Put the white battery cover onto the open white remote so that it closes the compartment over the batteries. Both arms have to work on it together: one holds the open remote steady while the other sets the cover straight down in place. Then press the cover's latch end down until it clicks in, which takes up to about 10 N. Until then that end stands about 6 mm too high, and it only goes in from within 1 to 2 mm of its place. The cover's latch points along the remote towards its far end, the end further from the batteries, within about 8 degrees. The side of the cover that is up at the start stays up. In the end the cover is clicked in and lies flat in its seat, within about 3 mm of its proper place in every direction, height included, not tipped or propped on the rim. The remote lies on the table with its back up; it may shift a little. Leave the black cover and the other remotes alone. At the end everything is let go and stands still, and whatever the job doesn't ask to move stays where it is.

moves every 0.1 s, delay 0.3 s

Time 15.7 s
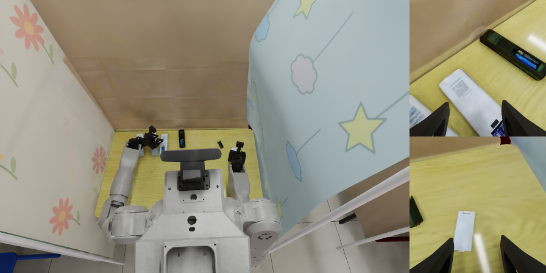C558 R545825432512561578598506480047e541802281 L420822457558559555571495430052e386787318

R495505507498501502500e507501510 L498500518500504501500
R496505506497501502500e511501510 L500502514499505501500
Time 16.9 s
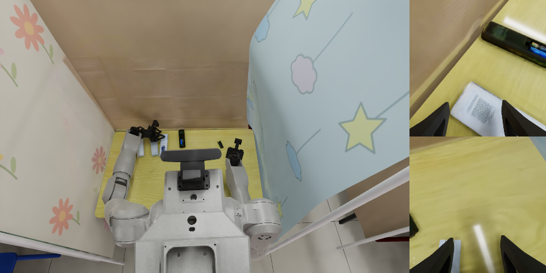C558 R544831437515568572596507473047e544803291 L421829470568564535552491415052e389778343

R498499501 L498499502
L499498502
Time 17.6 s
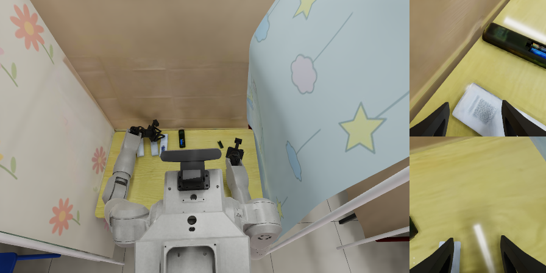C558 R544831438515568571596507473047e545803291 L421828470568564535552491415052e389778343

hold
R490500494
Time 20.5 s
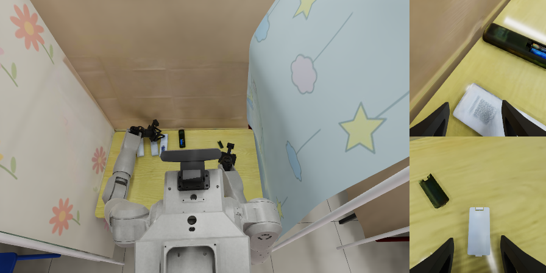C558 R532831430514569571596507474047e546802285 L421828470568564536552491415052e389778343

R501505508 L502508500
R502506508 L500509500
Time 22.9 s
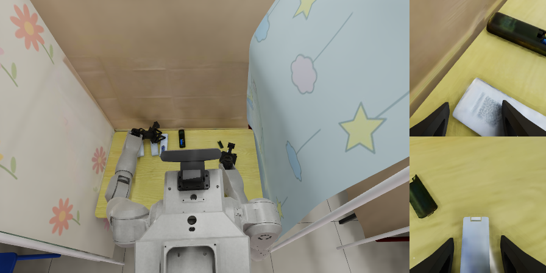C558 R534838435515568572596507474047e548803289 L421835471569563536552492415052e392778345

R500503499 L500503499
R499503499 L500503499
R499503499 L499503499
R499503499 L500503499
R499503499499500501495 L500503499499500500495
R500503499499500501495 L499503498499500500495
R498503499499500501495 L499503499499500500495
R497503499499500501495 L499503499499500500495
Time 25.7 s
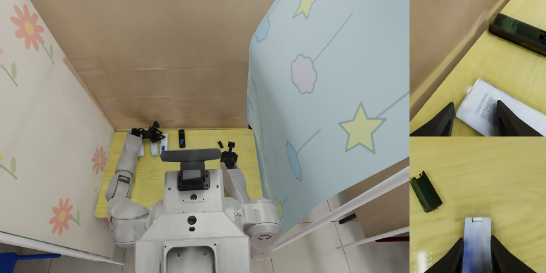C558 R533835433509571570598506481027e552802289 L421835472569563537552492415042e392778346

R498481507503497501500 L500503497
R497484507503498501500e516498506 L500503497
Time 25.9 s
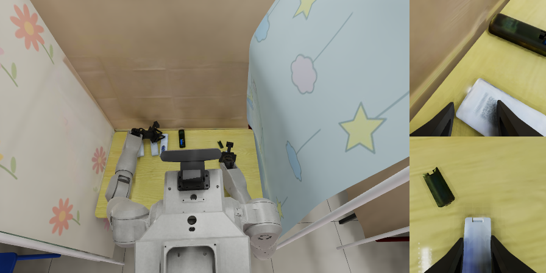C558 R531834433506571570599506485027e556802290 L421835472569563537552492415042e392778346

R498487506503499501500e514498505 L500503497
R500488506503499500500 L500503497
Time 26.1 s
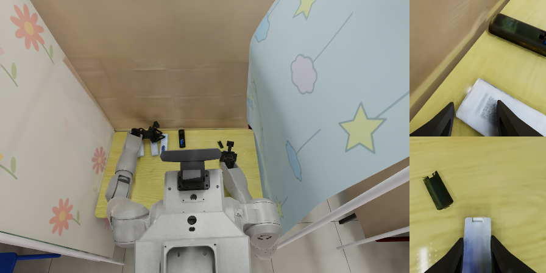C558 R532832433506571570599505486027e557802290 L421835472569563537552492415042e392778346

R500489505503500501500 L500503497
R497490505503500501500 L500503497
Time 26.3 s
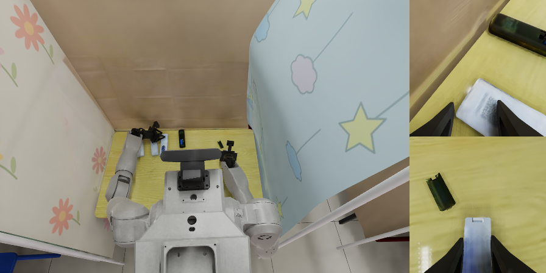C558 R532832433505571570599506487027e559802291 L421835472569563537552492415042e392778346

R497490505503500501500 L500503497
R498492504 L500503497
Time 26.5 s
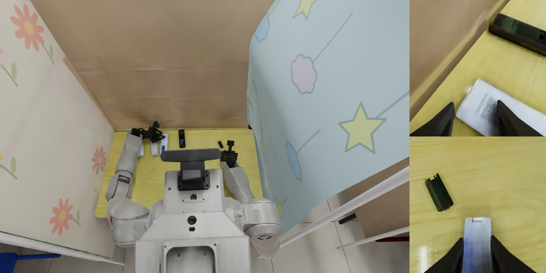C558 R533832433505571570599505487027e561802292 L421835472569563537552492415042e392778346

R499495502 L500503497
R499498501 L500503497
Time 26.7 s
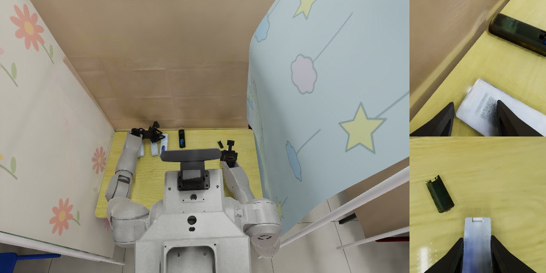C558 R532831434505570571599506487027e561802292 L421835472569563537552492415042e392778346

L500503497
L500503497
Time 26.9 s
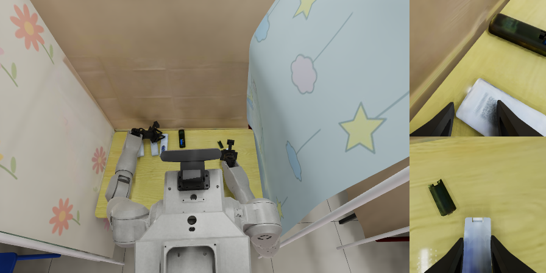C558 R532829434505570572599506487027e561802292 L421835472569563537552492415042e392778346

L500503497
R497501501e500500501 L500503497
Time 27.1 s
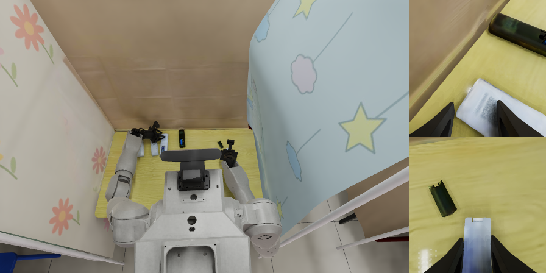C558 R532829434505569572599506487027e561802292 L421835472569563537552492415042e392778346

R489502503500499501500e497501504 L500503497
R477504507e493501509 L500503497
R465507510500499503500e488502514 L500503497
R454507512500498504500e483502518 L500503497
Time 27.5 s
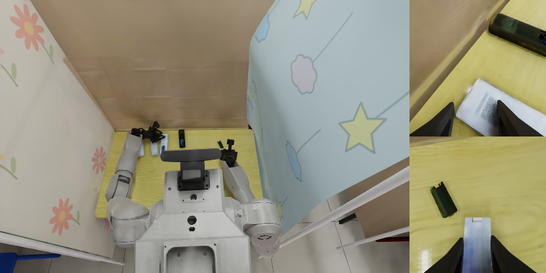C558 R531829435505569572599507487027e561802292 L421835472569563537552492415042e392778346

R446507513500498504500e480502522 L500503497
R438506514501498503500e477501525 L500503497
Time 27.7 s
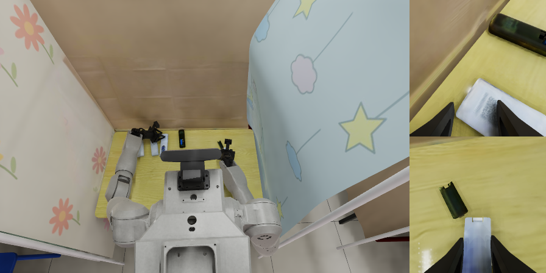C558 R526830436503569572599508488027e559802294 L421835472569563537552492415042e392778346

R430504514501497503500e475500528 L500503497
R426502513500497503500e473499531 L500503497
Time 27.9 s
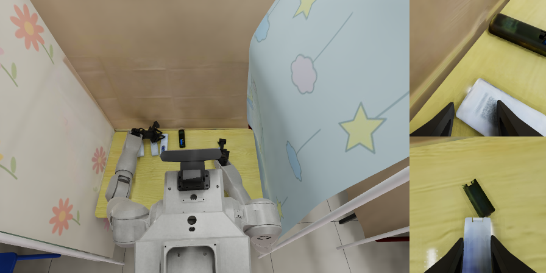C558 R516832438501569572599510490027e556802298 L421835472569563537552492415042e392778346

R424498512501497502500e472497533 L500503497
R424495511502497501500e471495533 L500503497
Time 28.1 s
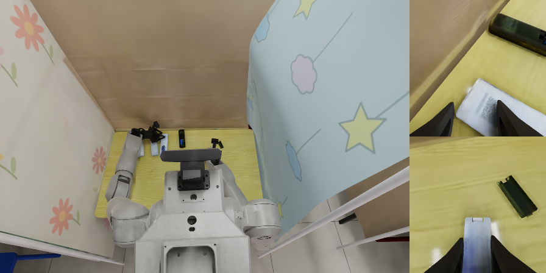C558 R503833440498568573599512491027e551803302 L421835472569563537552492415042e392778346

R424494508502496501500e471494533 L500503497
R427493505502496500500e472492532 L500503497
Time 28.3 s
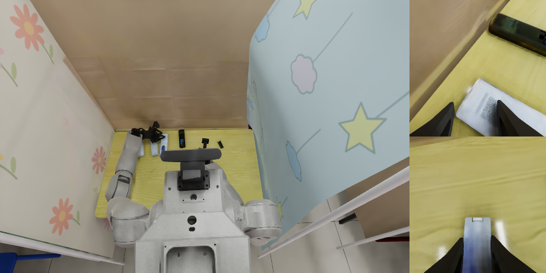C558 R487834441495568573599514494027e545802308 L421835472569563537552492415042e392778346

R432492502502497498500e473491531 L500503497
R437491501503497498500e474490529 L500503497
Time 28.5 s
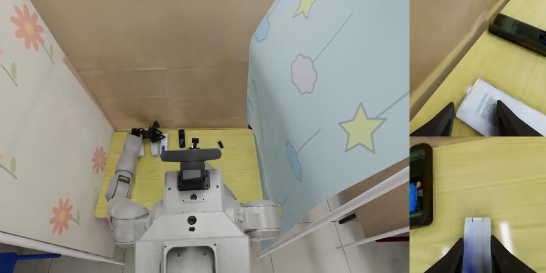C558 R472834442493567574599514497027e540802314 L421835472569563537552492415042e392778346

R442490500503497498500e476489527 L500503497
R451490499503498497500e478489524 L500503497
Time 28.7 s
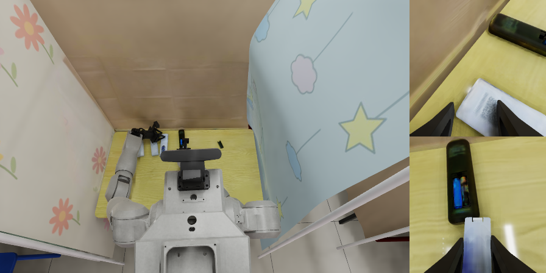C558 R457833441491566574599514500027e534800320 L421835472569563537552492415042e392778346

R459491499503498497500e481489521 L500503497
R466492499503498497500e484490518 L500503497
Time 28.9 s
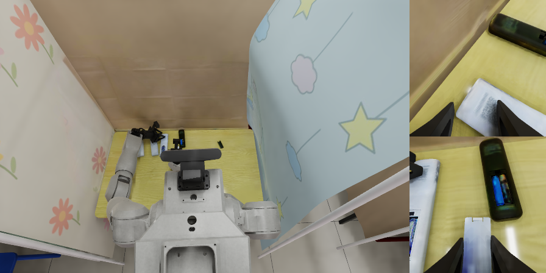C558 R444831440490565576599513502027e529798325 L421835472569563537552492415042e392778346

R474494498503499497500e488492514 L500503497
R482496499e491494510 L500503497
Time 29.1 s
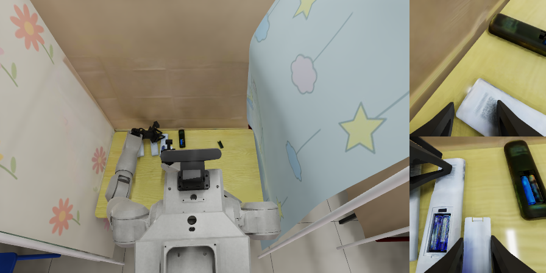C558 R434830439490563577599510504027e524796329 L421835472569563537552492415042e392778346

R490498500e495496506 L500503497
R497501500e499499503 L500503497
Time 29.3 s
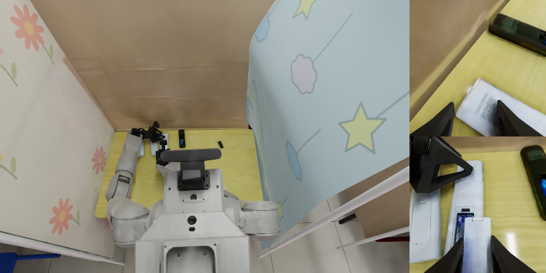C558 R427828438490562578599508506027e521794332 L421835472569563537552492415042e392778346

L500503497
R502502500 L500503497
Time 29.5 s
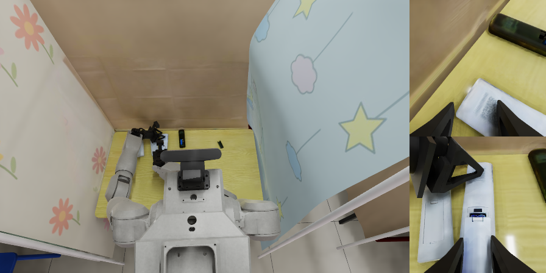C558 R424827438490561579599508506027e519793334 L421835472569563537552492415042e392778346

R502502500 L500503497
R502502499 L500503497
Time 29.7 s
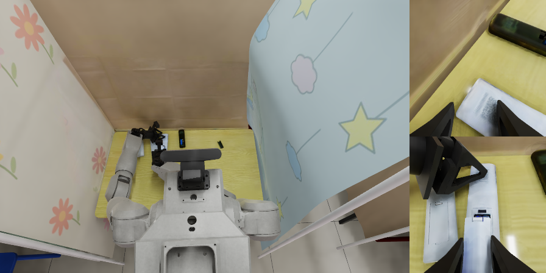C558 R423827438490561579599508506027e518793334 L421835472569563537552492415042e392778346

R501502499 L500503497
L500503497
L500503497
L500503497
L500503497
R500504504e501498505 L500503497
R500511513e501494515 L500503497
R501515522e500490523 L500503497
R503509523502500499500e499490521 L500503497
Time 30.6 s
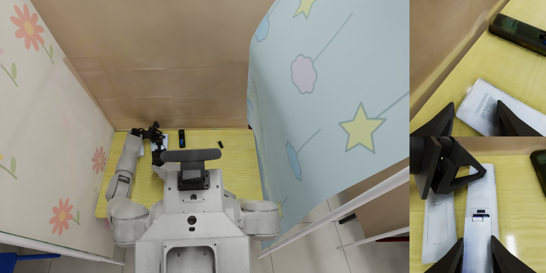C558 R423827438491561579600508506027e518793335 L421835472569563537552492415042e392778346

R502500515e499494511 L500503497
R500498505 L500503497
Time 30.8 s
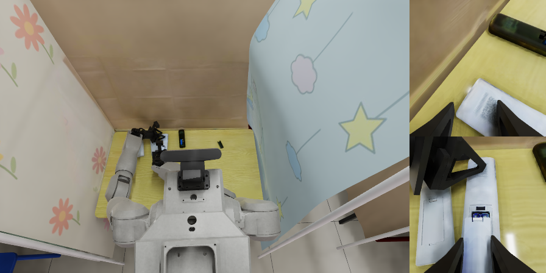C558 R423831439491562578600507506027e518792337 L421835472569563537552492415042e392778346

R497499500 L500503497
R498500499 L500503497
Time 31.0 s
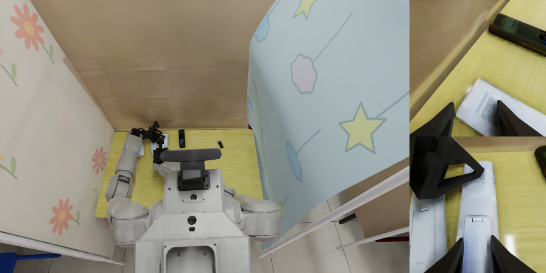C558 R424833444492561579600506505027e518790341 L421835472569563537552492415042e392778346

R498500499 L500503497
R498500499 L500503497
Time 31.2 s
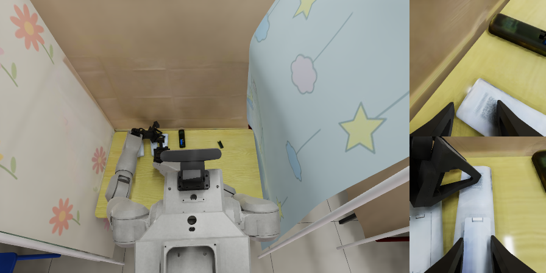C558 R424832445493561579600506505027e518790342 L421835472569563537552492415042e392778346

L500503497
L500503497
L500503497
R499500499e499500501 L500503497
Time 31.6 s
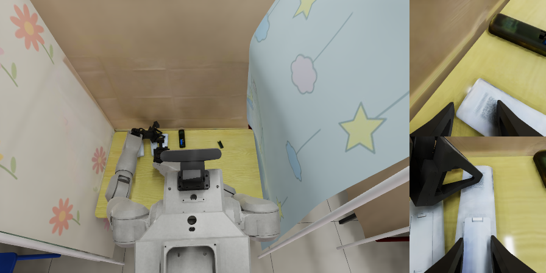C558 R424833445492560579600506505027e518790342 L421835472569563537552492415042e392778346

R498501499e500498503 L500503497
R498500500e500498504 L500503497
R499500500e500498503 L500503497
R501497503 L500503497
R501498503 L500503497
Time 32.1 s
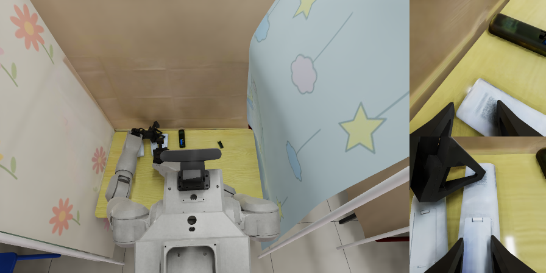C558 R423833444491561579600507506027e518790341 L421835472569563537552492415042e392778346

R501498503 L500503497
R502499503 L500503497
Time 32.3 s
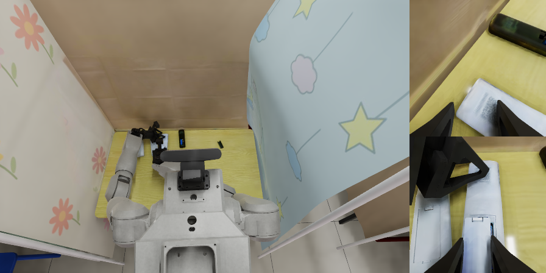C558 R422833443491560579600507506027e518790342 L421835472569563537552492415042e392778346

R501499502 L500503497
L500503497
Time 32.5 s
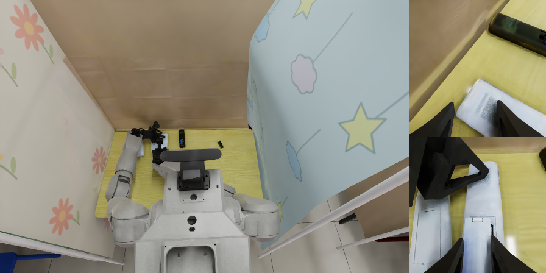C558 R422833444491560579600507506027e518790342 L421835472569563537552492415042e392778346

L500503497
L500503497
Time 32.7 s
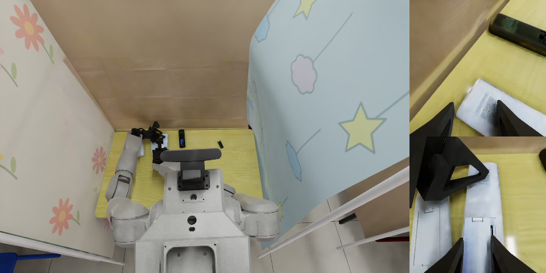C558 R422833444491560579600507506027e518789342 L421835472569563537552492415042e392778346

R502500501e500500499 L500503497
R504500503e500501498 L500503497
R504501503e500501497 L500503497
R503501501e500501498 L500503497
R499502497 L500503497
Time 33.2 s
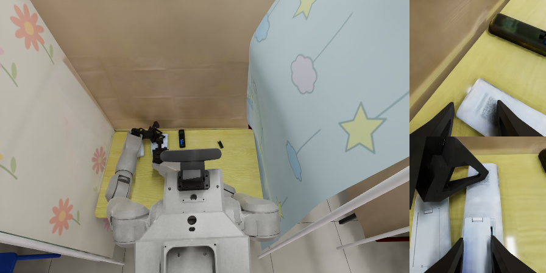C558 R423833444491560579600507506027e518789342 L421835472569563537552492415042e392778346

R499502497 L500503497
R498502498 L500503497
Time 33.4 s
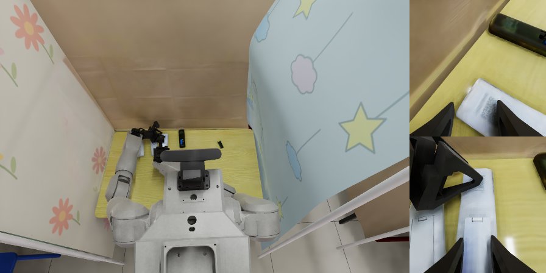C558 R424832446492560580600507505027e518789342 L421835472569563537552492415042e392778346

R498502498 L500503497
R499500498 L500503497
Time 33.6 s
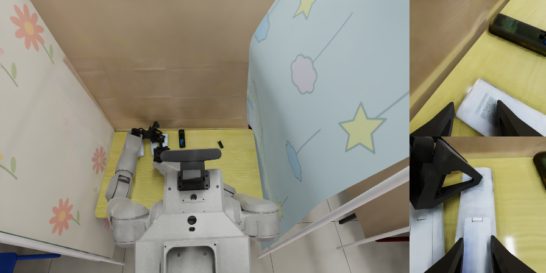C558 R424832446492560579600507505027e518789342 L421835472569563537552492415042e392778346

L500503497
L500503497
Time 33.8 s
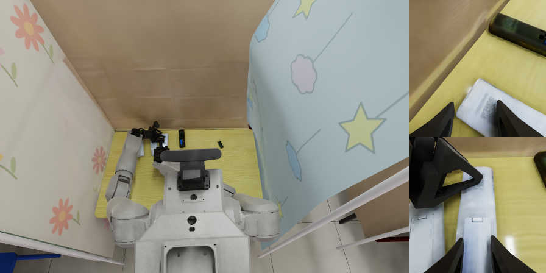C558 R424832446492560579600507505027e518790342 L421835472569563537552492415042e392778346

L500503497
L500503497
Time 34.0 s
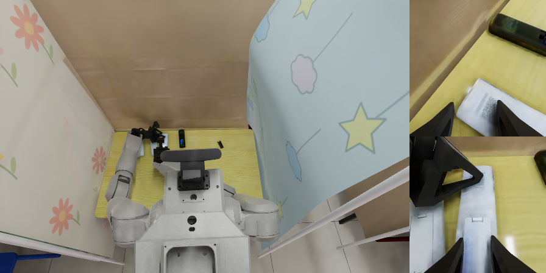C558 R424833445492561579600507505027e518790342 L421835472569563537552492415042e392778346

R500500500e499499501 L500503497
R499501500e500499502 L500503497
R498501500e500498503 L500503497
Re500499503 L500503497
L500503497
R501499502 L500503497
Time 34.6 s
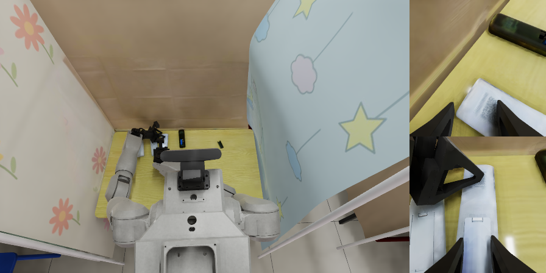C558 R423833445491560579600507506027e518790342 L421835472569563537552492415042e392778346

L500503497
L500503497
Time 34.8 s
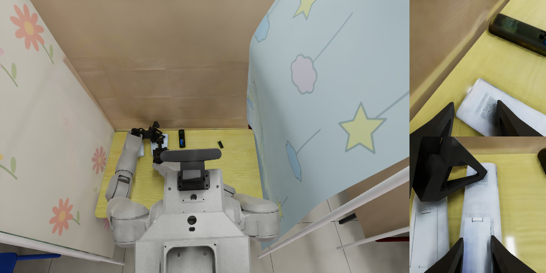C558 R423833444491560579600507506027e518790342 L421835472569563537552492415042e392778346

L500503497
L500503497
L500503497
L500503497
Re499500500 L500503497
R502501501e500500499 L500503497
R503501501e500501499 L500503497
R502502500e500501499 L500503497
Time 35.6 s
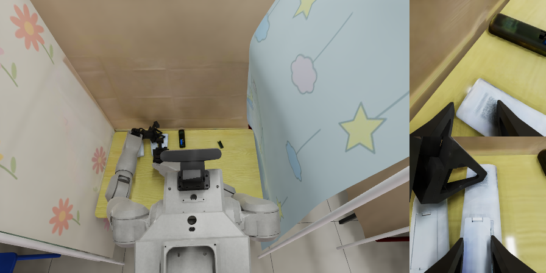C558 R423833445491560579600507506027e518789342 L421835472569563537552492415042e392778346

R502501500 L500503497
L500503497
L500503497
R501502500 L500503497
L500503497
L500503497
L500503497
L500503497
R500500500500500500515 L500503497
R500500500500500500515 L500503497
R500500500500500500509 L500503497
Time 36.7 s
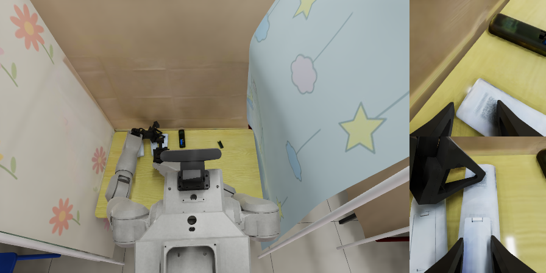C558 R423833445491560579600507506027e518790342 L421835472569563537552492415042e392778346

L500503497
L500503497
